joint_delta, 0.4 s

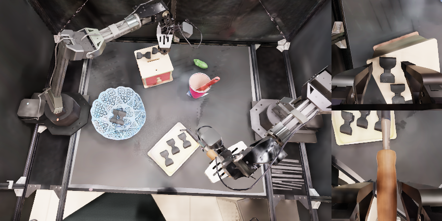R joints 41 4 3 -9 87 92, -213 -175 203, 15 5 -99, 65 -76 6, 29. L joints 34 35 -33 1 86 30, 294 34 138, -1 0 -100, -100 -1 1, 50. Camera -298 9 964, 33 1 -94, 4 -100 0

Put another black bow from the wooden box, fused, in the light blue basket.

R500500500500500500471 L500501531500467500501
